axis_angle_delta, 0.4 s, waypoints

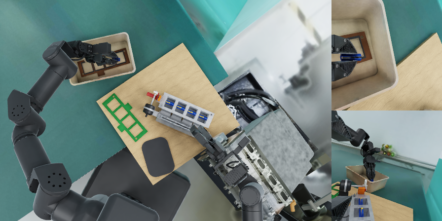R 413 -60 264, 33 92 -23, 17 -30 -94, 100. L 501 394 65, 26 -47 -85, -87 -50 0, 15. Camera 356 33 1532, 4 3 -100, 50 -87 0

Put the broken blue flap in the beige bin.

right gripper: 10.0
left position: 0.0 -0.2 -1.6; rotation: 0.61 -0.49 -0.63 0.1; gripper: 0.8
